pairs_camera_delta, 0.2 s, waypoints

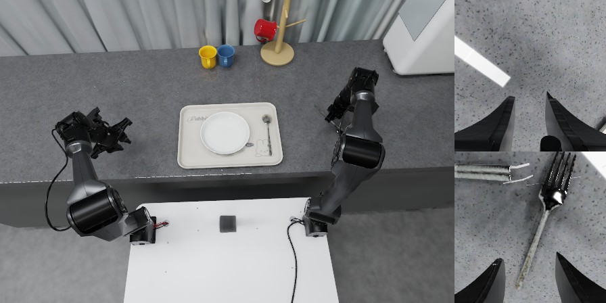R 397 -141 932, 8 29 96, -70 70 -15, 40. L -355 -28 874, 18 20 96, 71 -70 2, 29. Camera 840, -2 -46 -89

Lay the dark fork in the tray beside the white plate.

R: position x=+5 y=+22 z=+31 rotation rx=-6.4 ry=-1.3 rz=+2.4 grip=+1 | L: position x=+0 y=+0 z=+0 rotation rx=+0.0 ry=+0.0 rz=-0.1 grip=+1
